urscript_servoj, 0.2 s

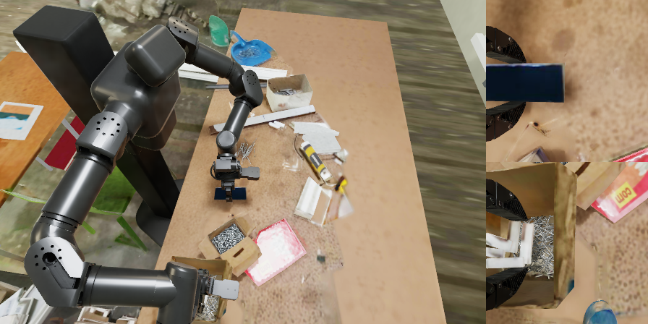R joints -68 -88 81 -100 -104 70 -18, 295 -481 144, 1 0 -100, 13 -99 0, 74. L joints -61 15 -106 -103 147 -22 76, 268 -60 49, 1 0 -100, 26 -97 0, 60. Camera 448 -538 1126, -13 52 -85, 97 24 0
servoj([-1.1806, -1.5282, 1.4164, -1.7539, -1.8175, 1.2292, -0.3116]) # right
rq_move(76) # right
servoj([-1.0697, 0.2615, -1.8502, -1.8013, 2.5602, -0.3848, 1.3244]) # left
rq_move(109) # left

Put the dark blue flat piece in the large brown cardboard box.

servoj([-1.1263, -1.4857, 1.4650, -1.7179, -1.7584, 1.1399, -0.2705]) # right
rq_move(177) # right
servoj([-1.0605, 0.2518, -1.8705, -1.7640, 2.5598, -0.3754, 1.2963]) # left
rq_move(209) # left
